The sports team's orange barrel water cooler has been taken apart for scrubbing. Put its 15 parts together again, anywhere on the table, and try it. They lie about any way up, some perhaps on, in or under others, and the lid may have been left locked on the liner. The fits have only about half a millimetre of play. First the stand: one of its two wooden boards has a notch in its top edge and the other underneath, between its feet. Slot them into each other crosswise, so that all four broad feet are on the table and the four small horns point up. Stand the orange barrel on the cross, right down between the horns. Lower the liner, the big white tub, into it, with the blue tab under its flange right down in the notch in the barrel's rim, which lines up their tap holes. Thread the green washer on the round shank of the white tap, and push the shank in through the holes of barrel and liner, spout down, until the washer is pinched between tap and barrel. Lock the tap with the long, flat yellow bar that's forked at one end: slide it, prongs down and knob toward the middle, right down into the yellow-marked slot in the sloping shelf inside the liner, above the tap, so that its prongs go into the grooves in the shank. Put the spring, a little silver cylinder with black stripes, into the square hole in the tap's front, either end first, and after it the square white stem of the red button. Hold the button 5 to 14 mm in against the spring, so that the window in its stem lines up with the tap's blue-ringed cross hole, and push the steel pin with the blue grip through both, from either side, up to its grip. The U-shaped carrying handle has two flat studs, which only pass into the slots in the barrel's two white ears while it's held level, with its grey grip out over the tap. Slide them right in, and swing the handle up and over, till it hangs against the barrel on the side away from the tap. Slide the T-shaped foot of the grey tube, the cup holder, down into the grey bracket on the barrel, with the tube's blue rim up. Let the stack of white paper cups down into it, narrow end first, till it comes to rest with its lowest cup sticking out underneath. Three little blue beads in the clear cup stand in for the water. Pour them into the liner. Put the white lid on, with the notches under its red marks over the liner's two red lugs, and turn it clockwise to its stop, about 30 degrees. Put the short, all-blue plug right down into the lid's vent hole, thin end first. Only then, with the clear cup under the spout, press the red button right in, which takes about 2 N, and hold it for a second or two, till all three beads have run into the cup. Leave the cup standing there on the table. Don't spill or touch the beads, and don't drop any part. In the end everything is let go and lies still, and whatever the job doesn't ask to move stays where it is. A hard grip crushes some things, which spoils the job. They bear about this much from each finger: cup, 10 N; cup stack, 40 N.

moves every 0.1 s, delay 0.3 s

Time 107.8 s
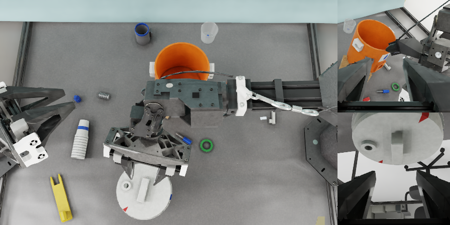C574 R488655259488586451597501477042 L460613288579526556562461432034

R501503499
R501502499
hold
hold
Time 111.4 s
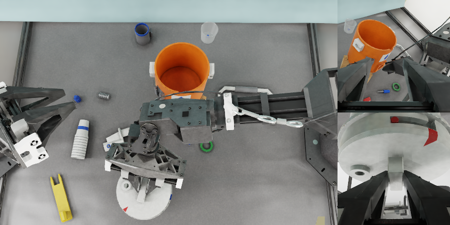C574 R487666254490586451597498477013 L460613289579526556562461432034

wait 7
R502484501500502500490 L486498500502502506515
R504468501500503500490 L472496499504503511515
R511447502500509501490 L474503521505504514508
R517430503500514503490 L483510544504504514500
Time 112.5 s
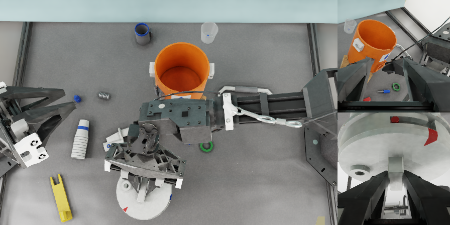C574 R487666254491587451597497477013 L458614289578529556563466430043

R522421502499516504490 L499524559503502513500
R526426501499516503490 L510532559503501511500
R528432506500517502490 L523542545502502510500
R528435510500519501490 L531548533502502509500
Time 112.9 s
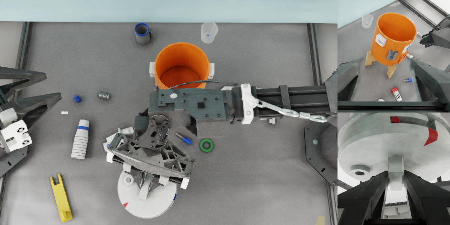C574 R492645256482587453592497460013 L453618303575538555564482425048

R526442517500521501490 L539553514502503509500
R524449520500522502490 L542554502503503509500
R520455528500523503490 L543552488503504507500
R518462533500523502490 L541550481503503506500
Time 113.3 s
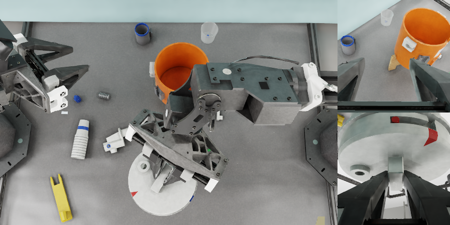C574 R501625260472587459579497439013 L465635314570544556565493424048

R515472540500523501490 L540546472503503506500
R513477544500523501490 L539540469502503505500
R510483549501524501490 L535528478502502502500
R509487553501524501490 L530520490
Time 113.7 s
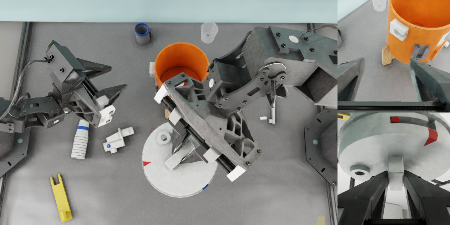C574 R506613271461587469559498419013 L479654308567550555563501422048

R507492558500523501490 L519508497
R505495561500523501490 L509499500
R502498566500524500490 L504494501
R500498568500523500490 L503493501
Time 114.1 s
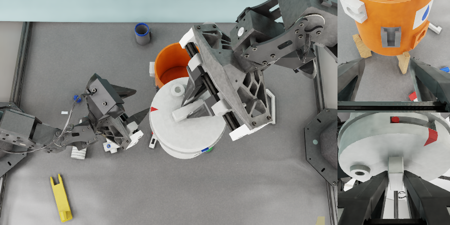C574 R509609286454587480538499407013 L487663303567551554561504421048

R498499566500521501490 L502493502
R495504564500520500490 L501493502
R495514542500513500490 L501494501
R496525522500506500490 L501495501
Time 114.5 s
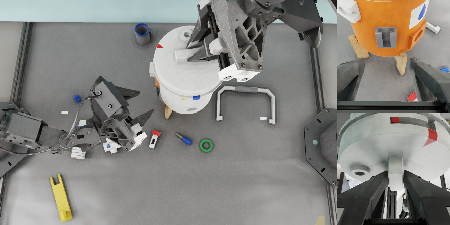C574 R510608312450587495508499400013 L488663303567550554561504421048

R497521506 L500495500
R499513502 L500496501
R501504501 L500498500
R501502500
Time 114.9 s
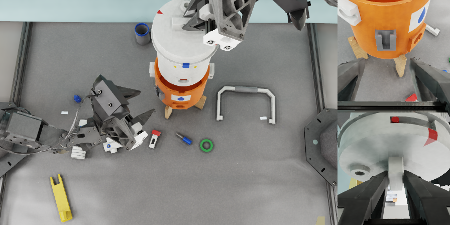C574 R508614320450587500499499400013 L488662303568550555561503421048

hold
R502499500
R501499500
hold
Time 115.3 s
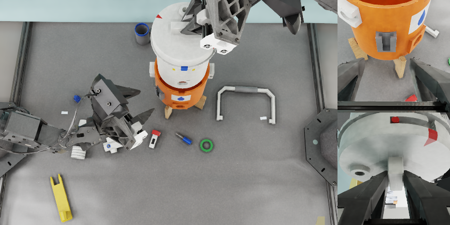C574 R508615320450587499499499400013 L488662303568550555562503421048

hold
hold
hold
hold
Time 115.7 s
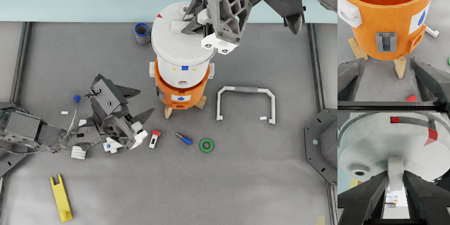C574 R508615320450587500499499400013 L488662303568549555562503421048

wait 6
R499505500
R499510500500501500490
R499516500
R499520500
R500527501
R500531500
R499534500
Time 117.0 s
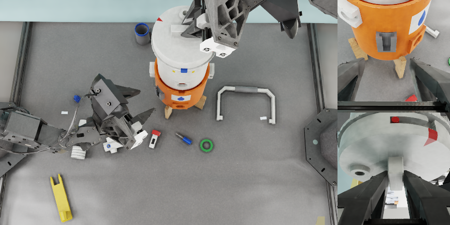C574 R508621320450587500498499400013 L488662303568549555562503421048

R500531500
R500522501
R500518501
R500516500
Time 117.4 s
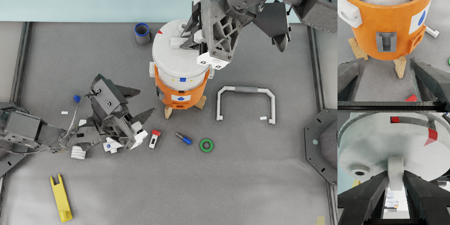C574 R508632320450587500499499400013 L488662303568549555562503421048

R500515501
R500513500
R500510500
R500507501
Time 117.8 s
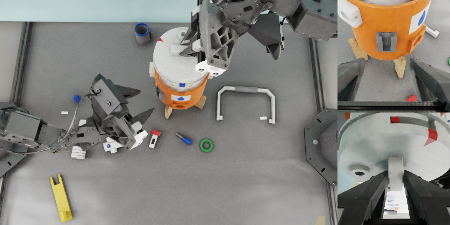C574 R508637320450587500499499400013 L488662303568549555562503421048

R500507501
R500509501
R500510501
R500508501
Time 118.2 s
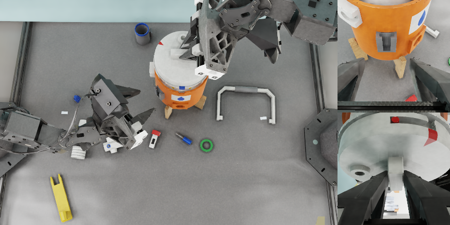C574 R508640320450587500499499400013 L488662303568549555562503421048

R500505501
R500503500
hold
hold
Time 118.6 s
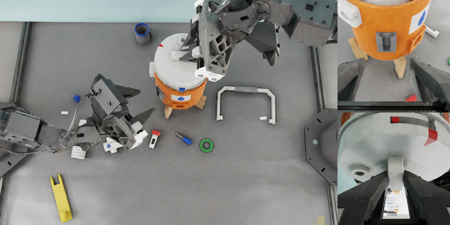C574 R508642320450586500498499400013 L488662303568549555562503421048

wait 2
R500509501 L506504506
R500515501500500501490 L511507509
R500514500 L510509510
R499509500 L509510510
R500507500 L509510508
R500505500 L508509508
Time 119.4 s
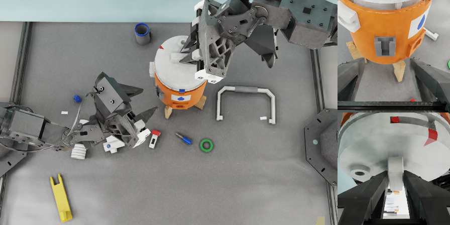C574 R508645320449586500499499400013 L490662305568549555562502421048

R500505500 L507509507
R500505500 L505507505
R499503500 L505507505
R499502501 L505507505
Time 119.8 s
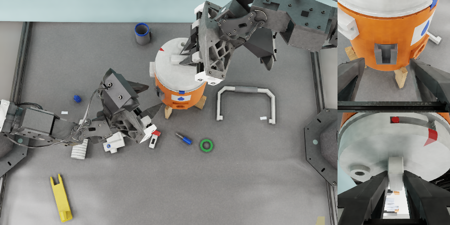C574 R509647320449586500498499400013 L493664307568549555562502421048

R500503500 L506508506
R499503500 L505507505
R500503500 L503506503
R500503500 L501504502
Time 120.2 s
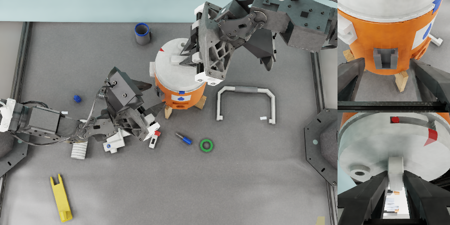C574 R509647320449586500498499400013 L495666309568549555562502421048

R499502500 L500503502
L500504502
L500502501
hold
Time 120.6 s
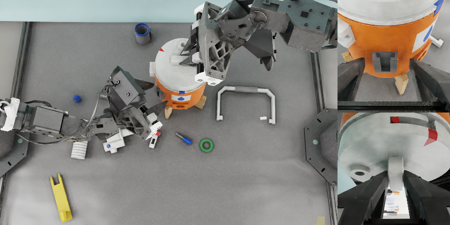C574 R509647320449586500499499400013 L496666309568549555562502421048

hold
hold
L500500500500501499474
L500500500500501499474
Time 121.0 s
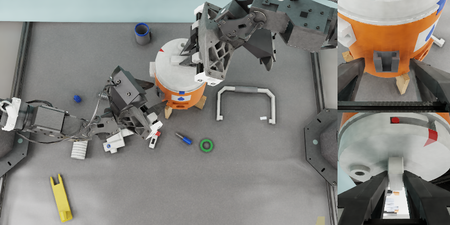C574 R508647320449586500499499400013 L496667310568549555562503421048

L499501501500500500485
L499502499
L499502500
L499502500
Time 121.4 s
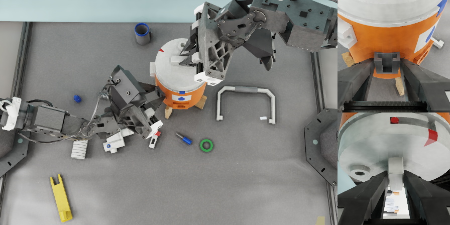C574 R508647320449586500499499400013 L496666310568549554562502421026

R500501500500494500490 L499500500501500500506
R500501500500487500490 L499502500
R500500500500482501490
R500501499500481500490
R500500499500482500490
R500500499500482500490
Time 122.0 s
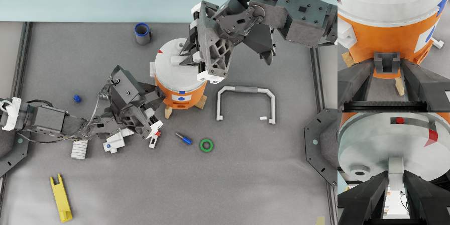C574 R508647320449586493512499401013 L496666310568548555562501421026

R501501499499481500490
R501501499499481500490
R500500498500482500490
R500500498500483500490
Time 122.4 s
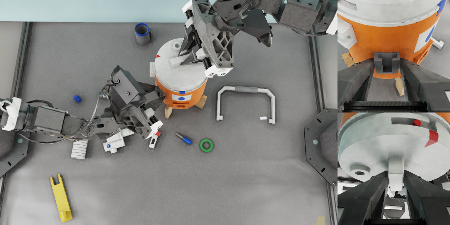C574 R508647320452586482535500406013 L496666310568548555562502421026

R501500498500489500490
R500499499500494500490
hold
R501500498
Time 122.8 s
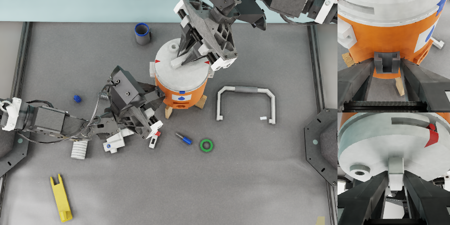C574 R508647320456585472552499415013 L496666310568548555562502421026

R501499498
R501500498
R501500498
R501500498
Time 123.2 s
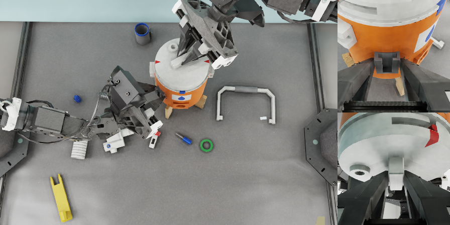C574 R508647320457585471553499415013 L496666310568548555562502421026

hold
hold
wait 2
R500496499500503500490 L500500499499500501514
R501493499500505500490 L500500499499500501512
